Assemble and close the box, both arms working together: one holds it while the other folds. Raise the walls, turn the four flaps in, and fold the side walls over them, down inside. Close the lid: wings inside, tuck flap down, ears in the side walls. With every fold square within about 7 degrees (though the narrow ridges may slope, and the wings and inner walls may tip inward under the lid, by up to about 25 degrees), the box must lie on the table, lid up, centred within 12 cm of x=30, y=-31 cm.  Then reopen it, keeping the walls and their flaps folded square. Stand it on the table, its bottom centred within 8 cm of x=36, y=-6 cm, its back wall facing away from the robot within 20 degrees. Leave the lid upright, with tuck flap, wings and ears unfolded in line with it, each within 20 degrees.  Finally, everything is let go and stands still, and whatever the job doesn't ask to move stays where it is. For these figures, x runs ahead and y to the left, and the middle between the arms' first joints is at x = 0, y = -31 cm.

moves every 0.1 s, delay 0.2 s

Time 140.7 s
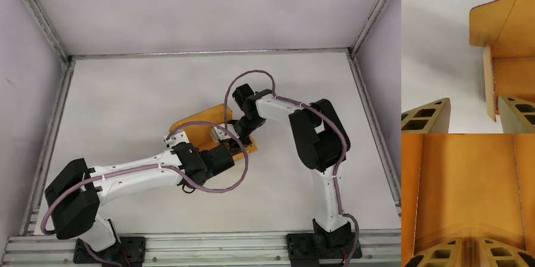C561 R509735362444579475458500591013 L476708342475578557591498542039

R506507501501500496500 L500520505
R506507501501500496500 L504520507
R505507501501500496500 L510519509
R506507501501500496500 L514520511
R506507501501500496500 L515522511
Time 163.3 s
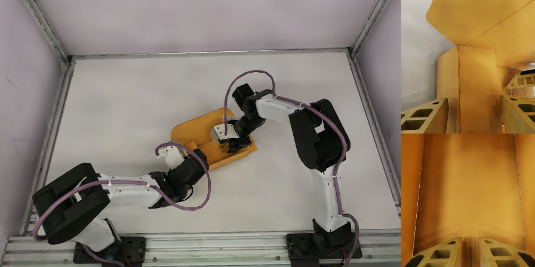C561 R509735362444579475458499591012 L484724352516562577574441532042

R506507500500500496500 L498509496490500517500
R506507500500500496500 L498509495490500517495
R506507500500500496500 L498508495490500518500
R506507500500500496500 L497508495490500518495
R506507500500500496500 L497507494490500518500
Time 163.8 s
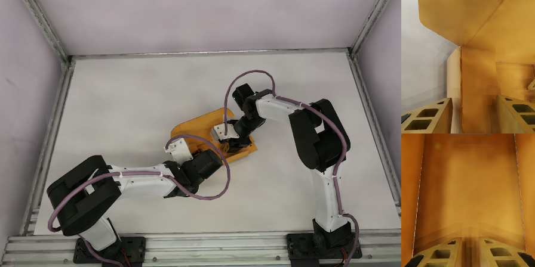C561 R509735362444579475458499591012 L484726352500571570585463537035

R506507500500500496500 L497507494490500517494
R506507500501500496500 L497506494491500516495
R506507500501500496500 L496506493491500516494
R506507500500500496500 L496505493492499515500
R506507500500500496500 L495505493494499511489
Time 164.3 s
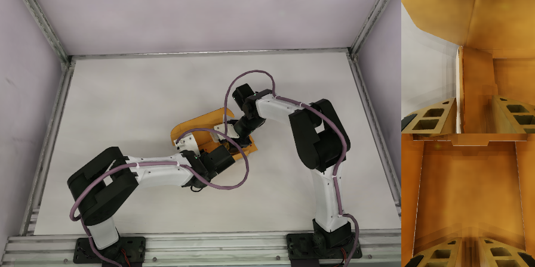C561 R509735362444579475458499591012 L484728352483576562591487540027

R506507500500500496500 L493504492496499506490
R506507500500500496500 L495504493497499502494
R506507500500500496500 L497503494
R506507500501500496500 L498503494
R506507500501500496500 L497503494
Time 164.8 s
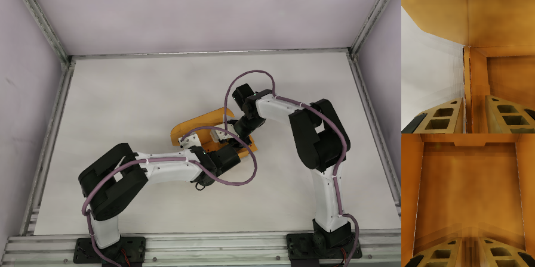C561 R509735362444579475458499591012 L482728352475577559592499540016

R506507500500500496500 L497503494
R506507500500500496500 L498503494
R506507500500500496500 L498503494
R506507500501500496500 L498503494
R506507500500500496500 L499503495
R506507500500500496500 L499503495
R506507500500500496500 L498503496
R506507500501500496500 L498502497
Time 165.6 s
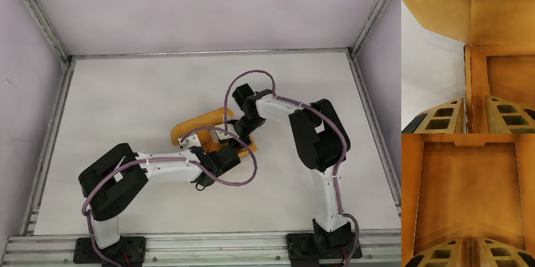C561 R509735362444579475458499591012 L483728351475577558591499541016

R506507500500500496500 L498502498
R506507500500500496500 L497501499
R506507500500500496500 L497501500
R506507500500500496500 L497501500
R506507500501500496500 L497501500
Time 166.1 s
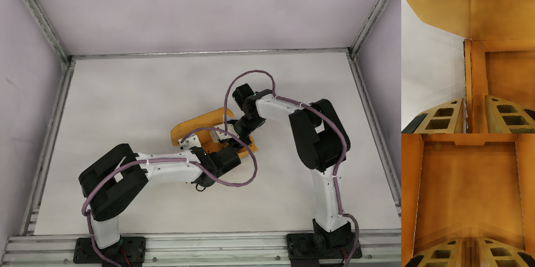C561 R509735362444579475458499591012 L483729350475578557591499541016

R506507500500500496500 L497500500
R506507500500500496500 L497500500
R506507500501500496500 L497500500
R506507500500500496500 L497500500
R506507500500500496500 L497500500
R506507500500500496500 L495501501501500501495
R506507500500500496500 L493502502501501500495
R506507500500500496500 L494502502501501500495
R506507500500500496500 L498498504501501499495
R506507500501500496500 L499496504
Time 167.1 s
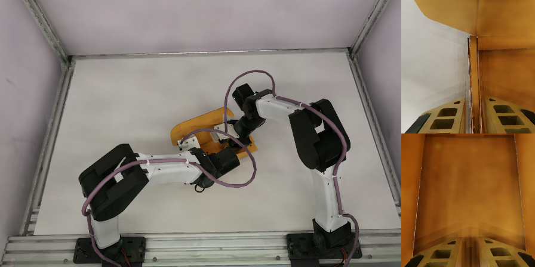C561 R509735362444579475458499591012 L482730350475578557591500541011

R506507500500500496500 L499496503
R506507500500500496500 L499496503
R506507500500500496500 L500496503
R506507500500500496500 L500496503
R506507500500500496500 L500496503
R506507500500500496500 L500496503
R506507500500500496500 L500496503
R506507500500500496500 L500496502
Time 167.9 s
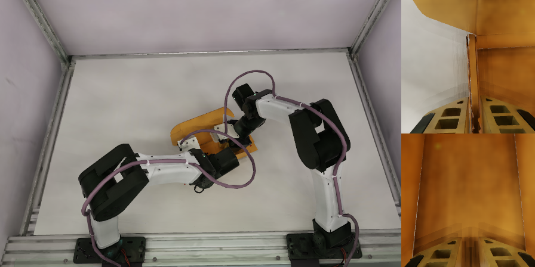C561 R509735362444579475458499591012 L482730350475578557592500540007

R506507500500500495500 L500496502
R506507500500500495500 L501496502
R506507500500500495500 L501496501
R506507500500500495500 L501496501
R506507500500500495500 L501497501
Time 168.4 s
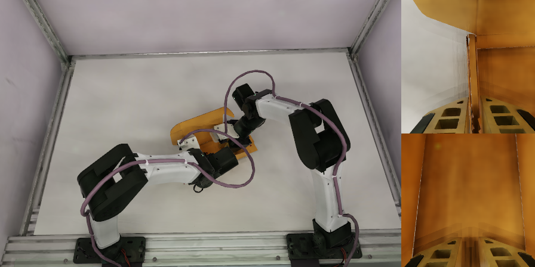C561 R509735363444579475458499591012 L481730350476579557592500539007

R506507500500500495500 L501497501
R506507500500500495500 L501497501
R506507500500500495500 L501497501
R506507500500500495500 L501498501
R506507500500500495500 L501498501
R506507500500500495500
R506507500500500495500
R506507500500500495500
R506507500500500495500
R506507500500500495500
R506507500500500495500
R506507500500500495500
R506507500500500495500
R511500501500500495500
R517493501500500495500
R522486502500500495500
R525479501500500495500
R541470509499504498500
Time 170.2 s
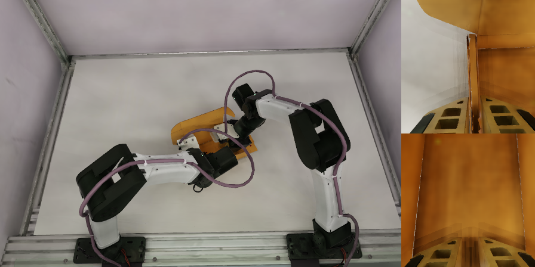C561 R509735363444579475458499591012 L481730350476579557592500539006

R554460516497507503500
R560451523497510508500
R556442524498510512500
R528445519490515509500 L500502499
R504452512480520506500 L500502499
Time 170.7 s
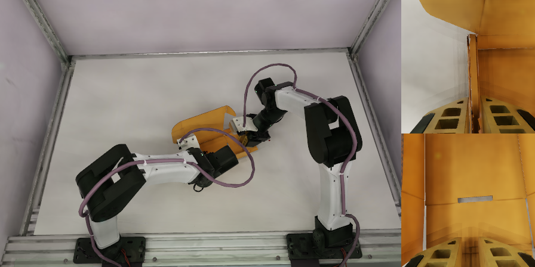C561 R527733369445581478468504595012 L482729350476578558592499540006

R488462507471526503500 L500502499
R484474503463531501500 L499502499
R486483500458535500500 L499502499
R486482501457536499500 L500502499
R486478504457537499495 L500502499
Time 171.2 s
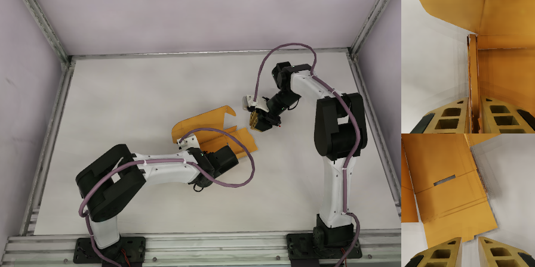C561 R533725378441578479495522597012 L482729350476578558592499540006

R486476507458538498495 L500502499
R487476506458538498500 L499502500
R487477506457538498500 L499502499
R488477506457539498496 L500502499
R488477508457539498500 L500502499
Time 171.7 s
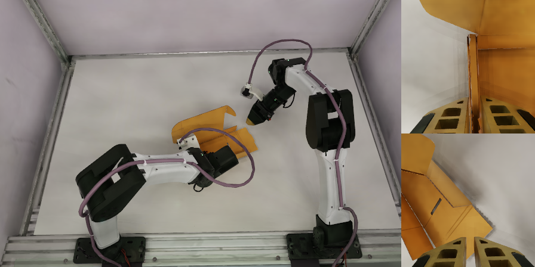C561 R530726383438574474538558572005 L482729350476578558592499540006

R486483507464528505500 L500502499
R483489508473518512500 L500502500
R481496507480510518500
R482498506483506520507 L500502499
R482492503488505518500 L500502499
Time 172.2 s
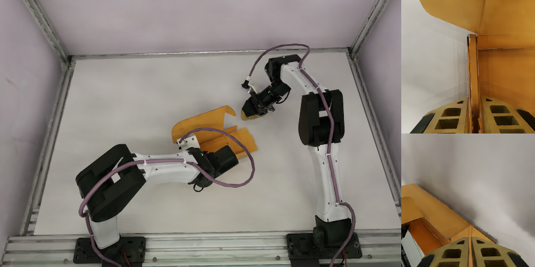C561 R526729388431566470558575532000 L482729350476578558592499540006

R482486497492504514500
R482483492495503511500
R481488492497503509500
R484489495499502506500
R487490497500501504500
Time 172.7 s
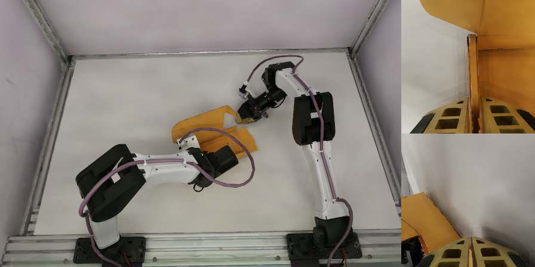C561 R522734388422553466549585519000 L482729350476578558592499540006

R489490499
R492491499
R492491499
R492491499
R493491499
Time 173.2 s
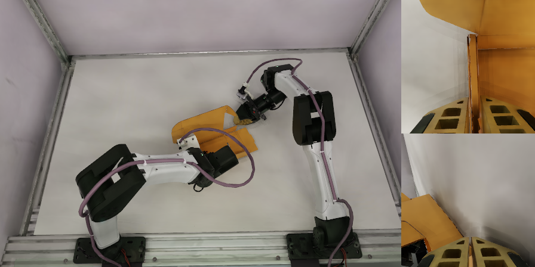C561 R520733387420550466547586517000 L482729350476578558592499540006

R493491499
R493491499
R493491499
R493491499
R496491500
R498491501
R500491502
R500491502
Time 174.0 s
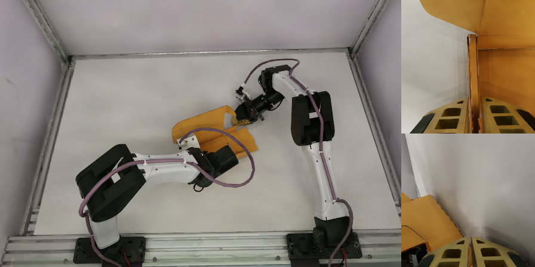C561 R518733387420550466546587517000 L482729350476578558592499540006

R500492502
R500492501
R500492502
R500492502
R501492502
R501492502
R501493502
R501494501
R501496501
R501498500
hold
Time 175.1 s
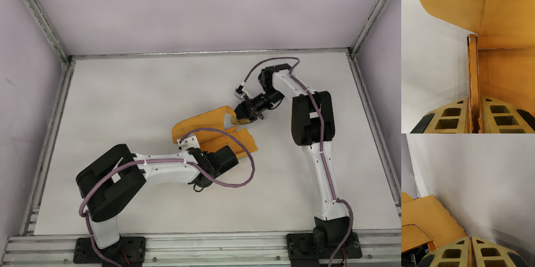C561 R518732387420550466546587519000 L482729350476578558592499540006

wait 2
R499500494500501501500
R498502488
R500503482
R502504483503502502500
R501506484504501502500
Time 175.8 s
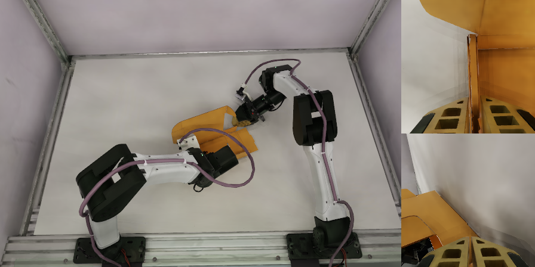C561 R519731383421550465547587516000 L482729350476578558592499540006

R500506486505501503500
R498507489505501503500
R496507488505501503500
R492506488504501503500
R488505489504500503500
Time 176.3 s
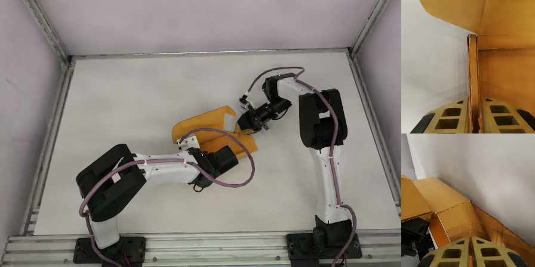C561 R520730375420550466548587515000 L482729350476578558592499540006

R484505492504500503500
R482505493504500503500
R482506495503500503500
R483505497503501503500
R498504502503501503500 L500500500500500500508
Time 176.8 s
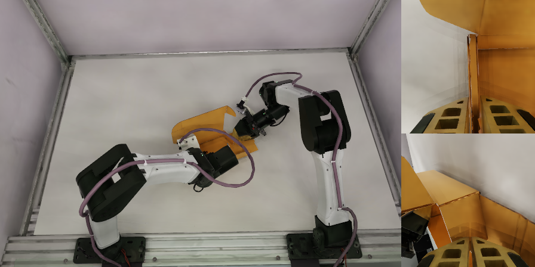C561 R517730370421550466548586517000 L482729350476578558592499540006

R513503504502501503500
R519491503504501499500
R521479500504500495500
R522472486506500491500
R523471471506499488500
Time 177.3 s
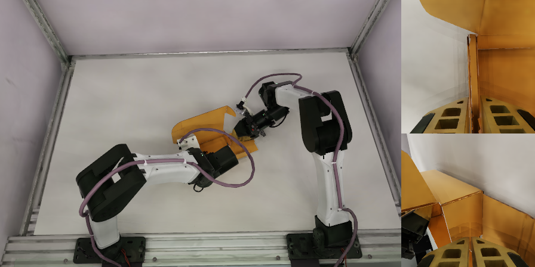C561 R518729370420551468548586517000 L482729350476578558592499540007

R526486460503499489500
R529501457500500489500
R527514464498500491500
R523525468498500493500
R518529473500499496500
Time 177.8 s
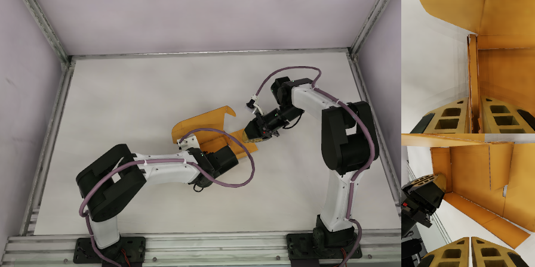C561 R524716360424559472554580525000 L482729350476578558592499540007

R511540482502499497500
R506547494505498498500
R500541510506499501500
R497535518504499503500
R493530522500499506500
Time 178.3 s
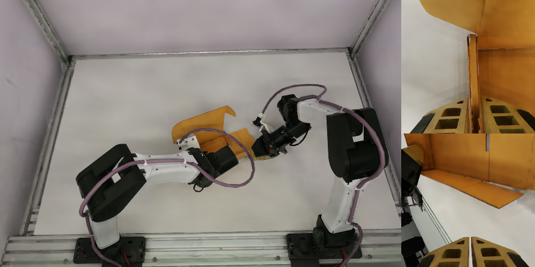C561 R530723349427562470558579520000 L482729350476578558592499540007

R489522527499499510500
R486515528499499513500
R485512524497500515500
R483512515495500511500
R482512508494500507500
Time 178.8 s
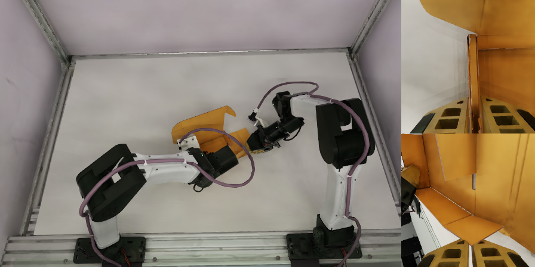C561 R527728358424557470552582523000 L482729350476578558592499540007

R481512502494500504500
R479513499494500503500
R481516496494500502500
R484517497496501502500
R500517506497501502500
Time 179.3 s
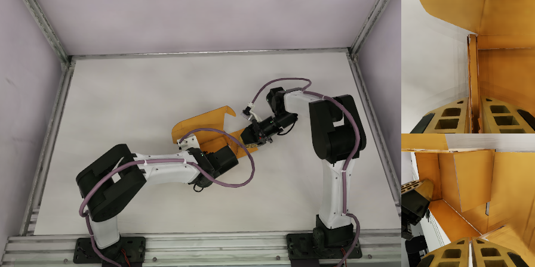C561 R521727361420552469547586522000 L482729350476578558592499540007

R514516513497501502500
R527513517499501497500
R534512516499501493500
R534512510499500490500
R523515502498498491500
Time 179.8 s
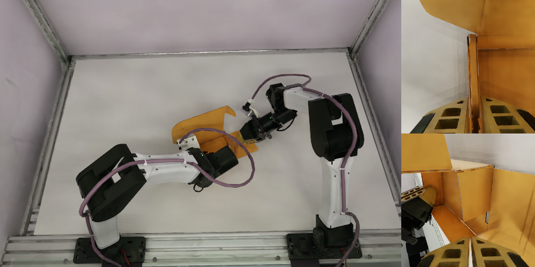C561 R523726366419552471547585522000 L482729350476578558592499540007

R520516499498497490517
R519515498498497490517
R520514501499498489511
R517513501499499491500
R515512500500499492518
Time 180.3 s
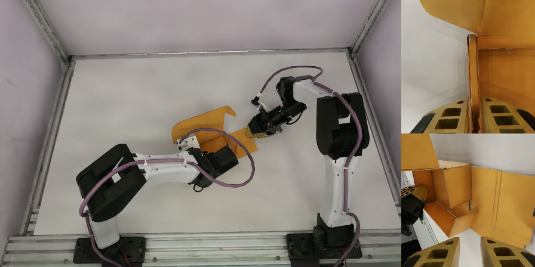C561 R530724370424560473555580524016 L482729350476578558592499540007

R514510501500499493517
R514508502501499493509
R515506504501499493500
R515505504502499493500
R514504504502499493500
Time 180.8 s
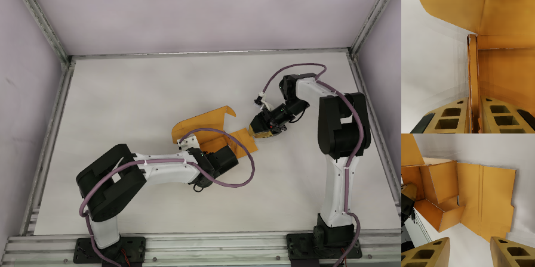C561 R534725370429564473560576524033 L482729350476578558592499540007

R511504502501499495500
R509504501501499496500
R507504501501499497500
R507504501
R506504501
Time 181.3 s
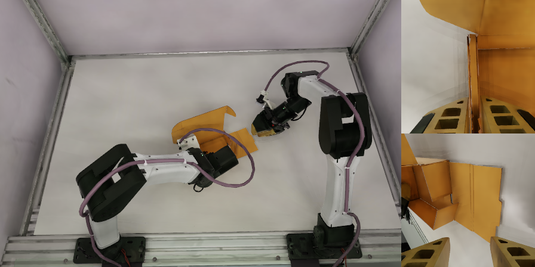C561 R536725371432568473563573525033 L482729350476578558592499540007

R506504501
R505504501
R503503501
R501502500
hold
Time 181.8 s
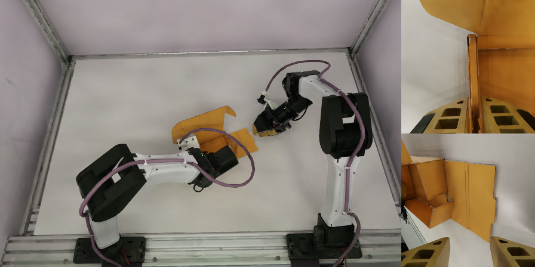C561 R537726371433569473565572526033 L482729350476578558592499540007

hold
hold
R492509493497500507495
R485516486495499514495
R471518479493500518494
R461520476492500520494
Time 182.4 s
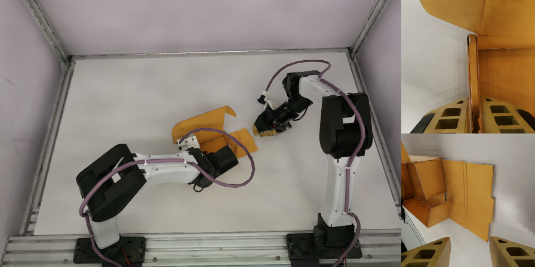C561 R538726371433569473564572527031 L482729350476578558592499540007

R461518482493501518494
R460515486495500516494
R463515489494502513494
R469515490494502510494
R472514490494502507494
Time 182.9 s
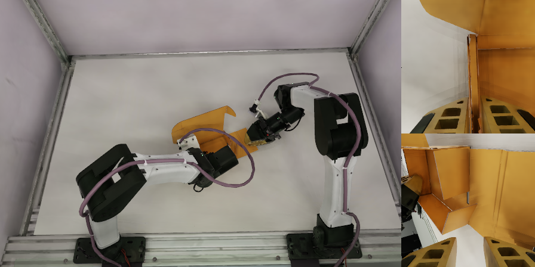C561 R528728364423556469551583524020 L482729350476578558592499540007

R476512492495502505494
R479511492495503504495
R484509494496503504495
R489508496497502504495
R503508501498501502495
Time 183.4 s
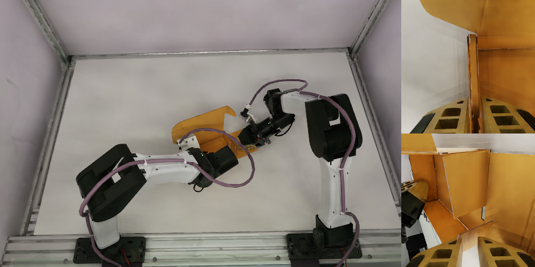C561 R520730361420551468547586521010 L482729350476578558592499540007

R515508506499500501495
R527506514501500496500
R533506517500500492500
R532508513499499490500
R522512502496498491507
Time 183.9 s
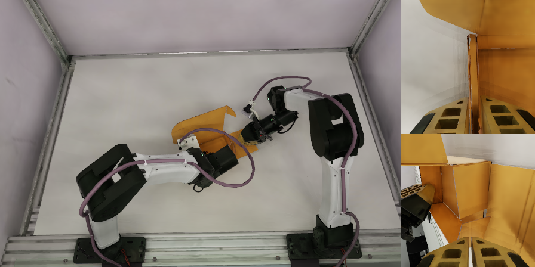C561 R523727366419551471546586524000 L482729350476578557592499540007

R518515496494498490517
R516515495494499490517
R516514498495499490511
R512513498496500493500
R511511499497500494518
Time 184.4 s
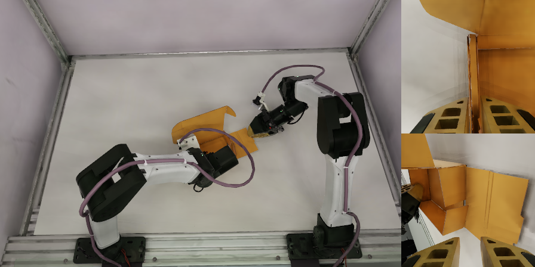C561 R532725370425561473555579527016 L482729350476578557592499540007

R509510498497500494518
R510508499497500494509
R510506500498500494500
R510504501498501495500
R509504500498501495500
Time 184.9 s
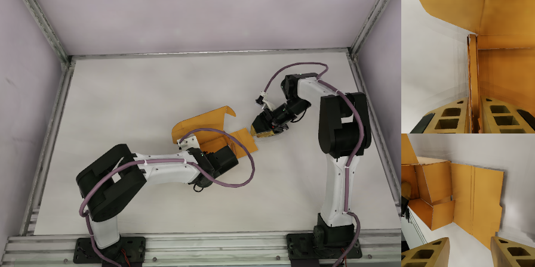C561 R536727371430567474560575528034 L482729350476578557592499540007

R506504500498501497500
R503503499498500498500
R501502499
R501502498
R501503498
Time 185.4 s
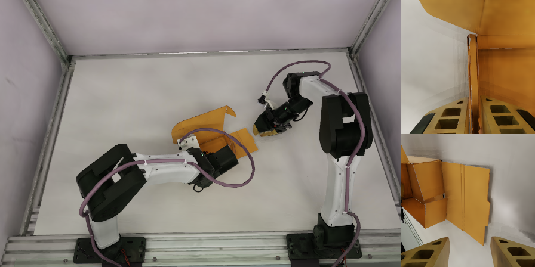C561 R538727372433570474564572528034 L482729350476578557592499540007

R500503498
R500503498
R500503499
R500504499
R500503500
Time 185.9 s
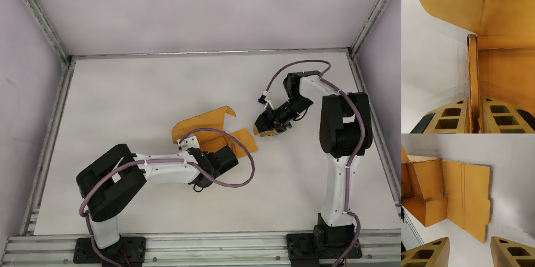C561 R538727372433570474564572528034 L482729350476578557592499540007

R500504500
R500503500
R500504499
R500504499
R492509492496501507495
R483513484494501513495
R470513478493501518494
R459511477494500520494
R460505485498500518494
R456501489501500516494
R458501490501501514494
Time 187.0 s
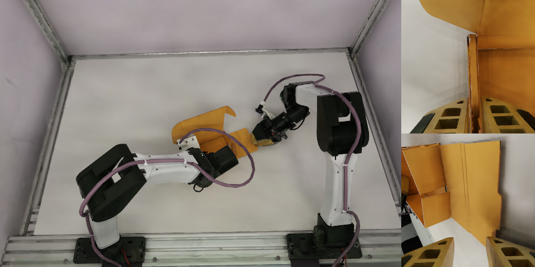C561 R533731365426559467556581518025 L482729350476578557592499540007

R463502491501501510494
R465503490502499506494
R471503491504498503494
R478502493504499501495
R485501496505500501495
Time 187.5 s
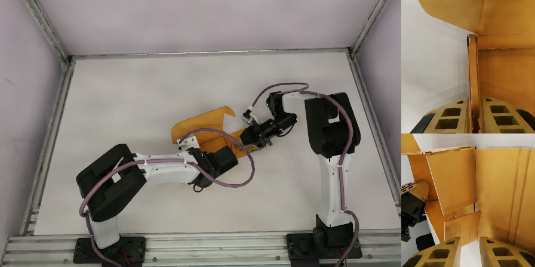C561 R521731361419548466545588515014 L481729350476578557592500540007

R487501496505499501495
R501499502505498501495
R517497509505498501500
R530493517506498497500
R535493520506499494500
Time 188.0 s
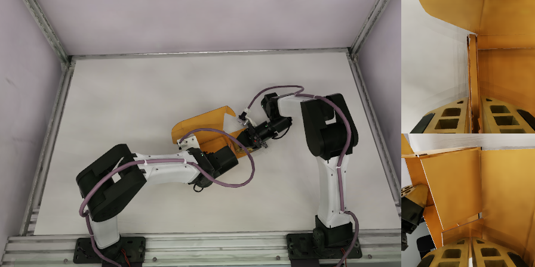C561 R519732361419548467546588515000 L482729350476578558592499540007

R532493514505498492500
R521496505503496493500
R517497501502496492517
R515499500502497491517
R516499500502498491512
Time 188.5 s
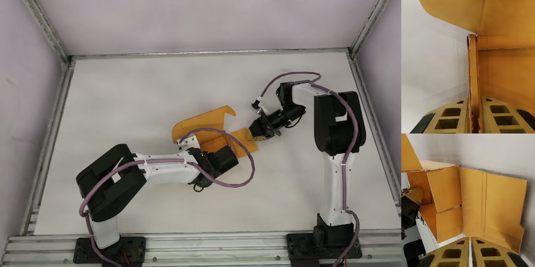C561 R530729369422556472552583521003 L482729350476578558592499540007

R512498501502498493500
R510496502503498494518
R508494503504498495518
R509494503504498495509
R510493504504499495500
